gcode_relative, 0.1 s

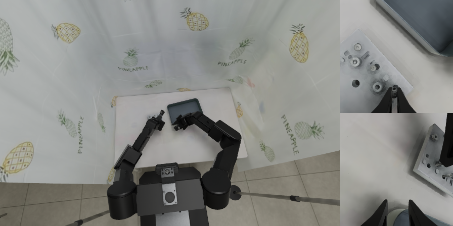R 448 -70 69, 0 70 -71, 77 46 45, 23. L 479 28 79, 37 -30 -88, -61 -79 2, 6. Camera 30 -17 1292, 40 -2 -92, -10 -100 -2

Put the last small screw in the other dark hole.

T1 G91 G1 X0.0 Y0.0 Z0.0 A0.0 B0.0 C0.0 S23.7
T2 G91 G1 X-0.8 Y-0.5 Z-2.3 A-0.2 B-0.1 C0.1 S0.0
